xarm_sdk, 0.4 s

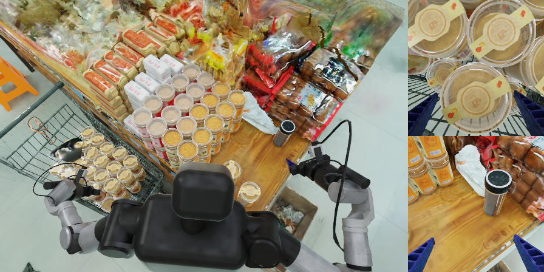R 342 -411 239, 74 32 -59, 39 -92 -1, 103. L 228 604 -132, 39 -2 -92, -7 -100 -1, 102. Camera -96 -38 1200, 46 3 -89, 8 -100 0
right.set_servo_cartesian([342.3, -410.6, 239.0, -179.5, -53.9, 22.8])
right.set_gripper_position(850)
left.set_servo_cartesian([227.7, 604.0, -132.0, -179.4, -22.9, -4.3])
left.set_gripper_position(841)

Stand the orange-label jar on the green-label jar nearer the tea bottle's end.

left.set_servo_cartesian([228.5, 603.9, -137.3, -180.1, -22.9, -3.8])
left.set_gripper_position(502)
